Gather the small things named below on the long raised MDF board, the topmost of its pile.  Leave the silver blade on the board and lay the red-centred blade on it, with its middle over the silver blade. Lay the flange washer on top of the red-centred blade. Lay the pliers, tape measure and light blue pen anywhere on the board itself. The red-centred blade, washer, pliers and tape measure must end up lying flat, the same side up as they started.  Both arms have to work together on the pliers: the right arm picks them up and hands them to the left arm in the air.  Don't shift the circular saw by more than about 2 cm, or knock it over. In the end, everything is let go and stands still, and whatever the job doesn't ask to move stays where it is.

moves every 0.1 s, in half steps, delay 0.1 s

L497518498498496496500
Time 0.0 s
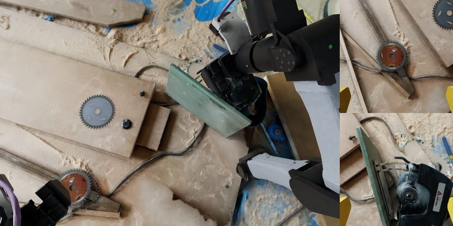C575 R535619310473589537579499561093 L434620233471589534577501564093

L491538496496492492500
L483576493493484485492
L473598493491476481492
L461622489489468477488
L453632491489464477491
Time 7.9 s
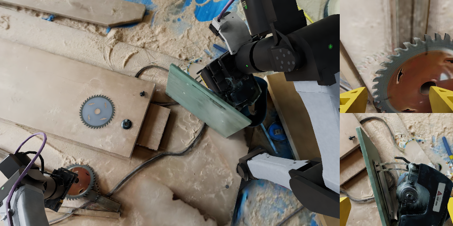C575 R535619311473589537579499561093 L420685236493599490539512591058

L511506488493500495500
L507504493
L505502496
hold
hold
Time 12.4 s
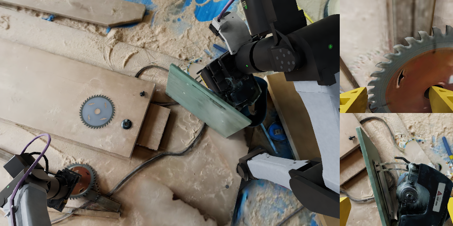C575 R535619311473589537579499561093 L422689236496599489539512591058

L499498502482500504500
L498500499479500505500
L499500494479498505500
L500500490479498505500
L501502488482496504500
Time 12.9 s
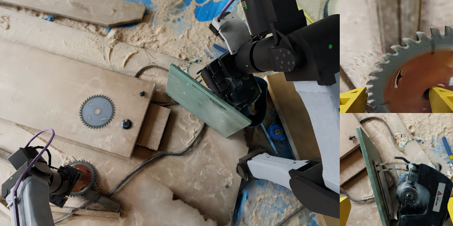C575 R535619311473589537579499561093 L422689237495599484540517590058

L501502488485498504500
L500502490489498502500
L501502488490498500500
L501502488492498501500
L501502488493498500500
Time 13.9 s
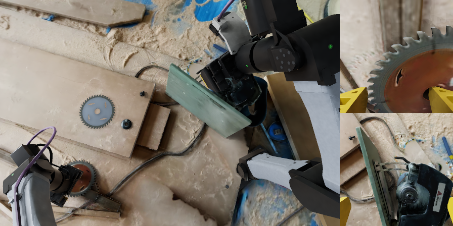C575 R535619311473589537579499561093 L422688237494598481539520590057

L500498490
L500498490
L500500490
L501500491
L502498494
L502500494
L500498493
L502500494
L502500494
L502500494
L502500494
L502500494
L502500494
L502488494
L502476494
L501450496511502495490
L500424503527502493490
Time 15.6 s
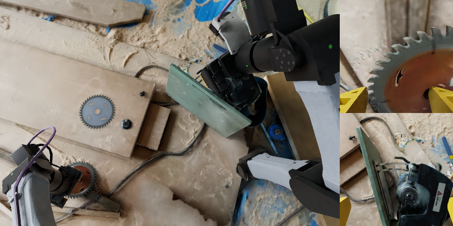C575 R535619311473589537579499561093 L423688236494597478538523590057

L505402538541504490490
L511380574554508489490
L519390636554512497490
L532410675548516498490
L548432694541514497490
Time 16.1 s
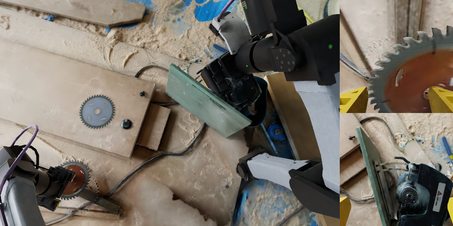C575 R535619311473589537579499561093 L422676239498599484538515591057

L556454694533508494490
L556466683529498491490
L557462678529494494490
L557468668532490493490
L558478657530490492490
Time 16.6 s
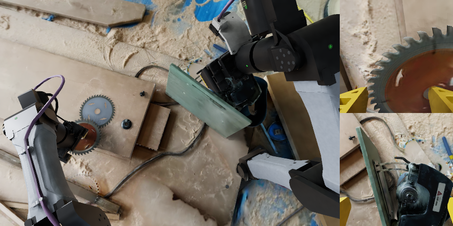C575 R535619311473589537579499561093 L430673273494599491543511589057

L549500621524490487490
L539516594518492486490
L529516560514494483490
L525508545516496484490
L521502540519500487490
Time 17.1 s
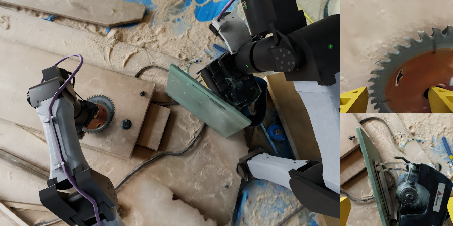C575 R535619311473589537579499561093 L435678287495599491539510592057

L521508540521500488490
L519508538520502490490
L519508538520502490490
L518508540520502490490
L518508540520502490490
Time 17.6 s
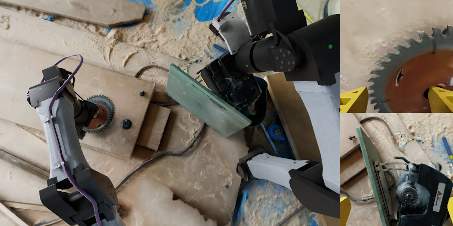C575 R535619311473589537579499561093 L435678287496599491538510592057

L518506540520502490490
L518506540520502490490
L518506537519504491490
L516506536519504491490
L514502532516504492514
L510496524511504495500
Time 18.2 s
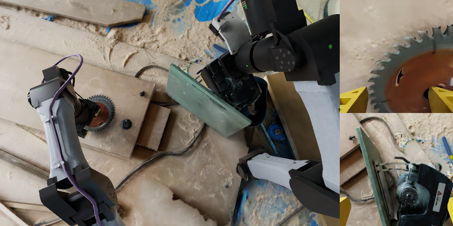C575 R535619311473589537579499561093 L436680290499600495537505593058

L507492517508504499500
L505490513507504497491
L502490511506502499493
L503490510506502499495
L500490507
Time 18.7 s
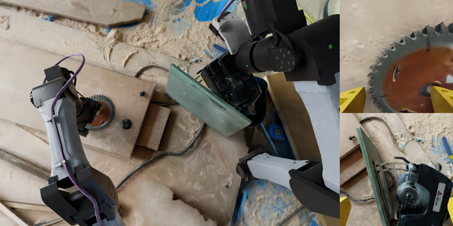C575 R535619311473589537579499561093 L437680291499600497538503592062

L500490507
L500490507
L498490506
L498490506
L497492505
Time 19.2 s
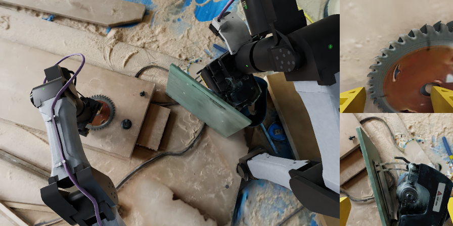C575 R535619311473589537579499561093 L438680291500600497538502592062

L497492505
L497492505
L497492505
L498492503
L497494500
L498496499
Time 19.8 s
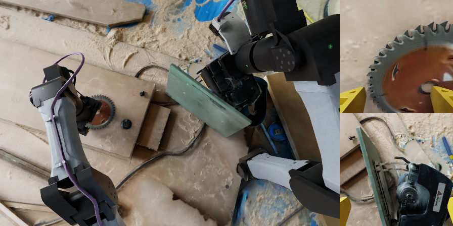C575 R535619311473589537579499561093 L438680292500600499539501592062

L498498499
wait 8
L498484499502500501500
L500470500504500501500
L507454497508504503500
L512442494509508504500
L550448484510530510500
L588460477510552514500
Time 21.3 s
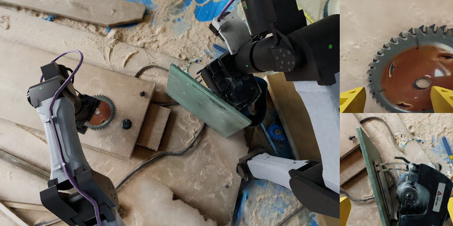C575 R535619311473589537579499561093 L438676293499600502540498591062

L616480475508570516500
L617490490513578519500
L591498496513570519500
L567498496513560519500
L539494501512544518500
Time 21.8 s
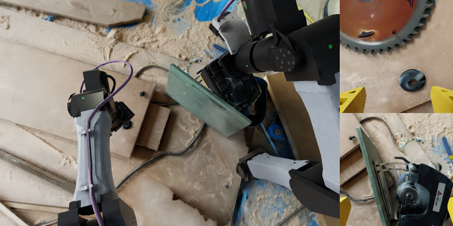C575 R535619311473589537579499561093 L462674287497600506575498566062

L521492498510532517500
L506490499510518514500
L498492496507510510500
L492492497504504508500
L493492495504502508500
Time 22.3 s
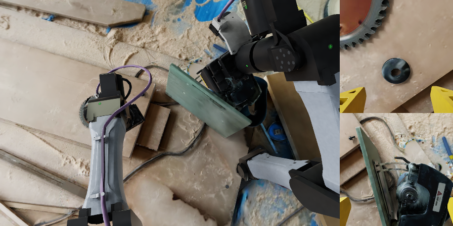C575 R535619311473589537579499561093 L468674288494599511585500553062

L492494494503502507500
L492494494503502507500
L495494494
L496494495
L498496499
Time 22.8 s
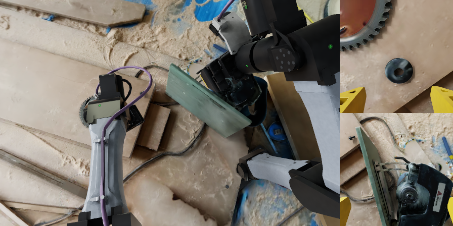C575 R535619311473589537579499561093 L467673287491599512586501552062

hold
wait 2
L502514504
L501526508
L501536508
L501542508
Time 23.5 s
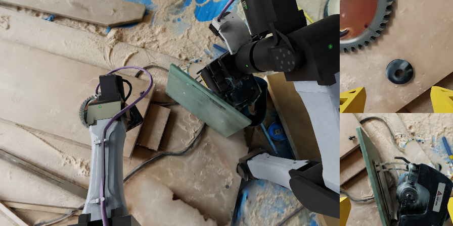C575 R535619311473589537579499561093 L467673288490599514586501551062

L501544506
L501546506
L500546503
L502548501494498498500
L502544501494498498500
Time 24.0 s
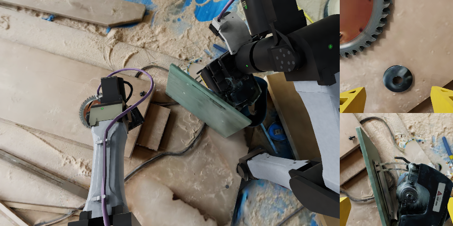C575 R535619311473589537579499561093 L467676289490598516586500551062

L501540498492498497500
L500538500492498497500
L501538498491498499500
L501538498491498499495
L501538496490498497495
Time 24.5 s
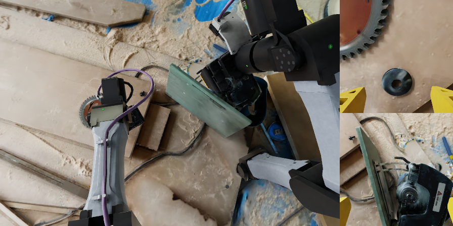C575 R535619311473589537579499561093 L467677289490598517586500551061

L501532496492498497495
L501522496494498498500
L501520496
L501520496
L501516498
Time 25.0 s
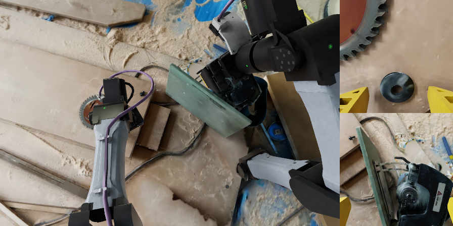C575 R535619311473589537579499561093 L467680289490599514586501551055

L501508498
L501508498498498499495
L501508498498498499495
L500506497498498499460
L498506496498498499460
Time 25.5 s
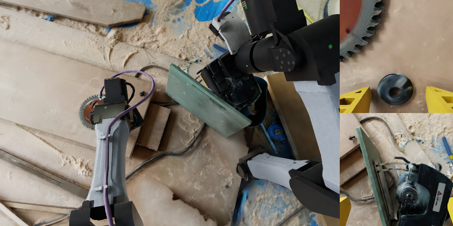C575 R535619311473589537579499561093 L467681289490599514586501551043

L497506493497498500466
L499506494497500500466
L499506494497500500466
L497506493
L499506494
L499506494
L501504496
L499506494
L499504494
L499504494
L501506496
L501506496
L501504496
L499490494
L499474494
L489454502
L478434507
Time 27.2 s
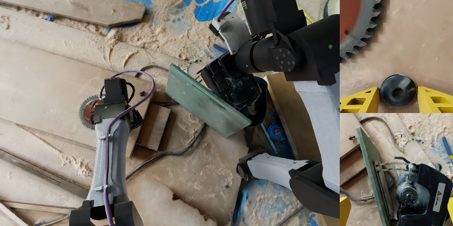C575 R535619311473589537579499561093 L467681289491599514586501551035

L452434520
L427436534
L412446538504502501490
L412456538504506501490
L419456538503510500490
